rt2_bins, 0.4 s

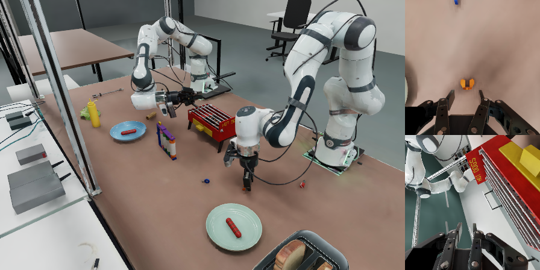R 362 -56 248, -80 59 10, -34 -31 -89, 24. L 464 413 30, -7 11 -99, -82 -57 0, 51. Camera 1126 908 806, -53 -65 -55, -78 63 0

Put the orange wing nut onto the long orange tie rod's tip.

0 128 128 128 128 128 128 182 128 128 125 128 128 128 100
